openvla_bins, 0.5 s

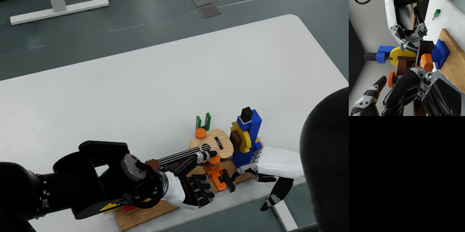R 164 173 831, -67 74 7, -73 -67 15, 80, tips -47 104 182, -44 199 192, -52 124 145, -72 130 134, -91 136 124. L 83 106 832, 65 -62 44, 5 61 79, 76, tips 51 94 184, 51 200 192, 55 125 144, 76 130 135, 96 133 126. Camera 858, 0 -58 -82

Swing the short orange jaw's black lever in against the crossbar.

137 120 122 130 131 130 214 128 128 128 128 128 128 128 128 128 128 128 128 128 128 128 117 135 124 129 128 138 222 128 128 128 128 128 128 128 128 128 128 128 128 128 128 128
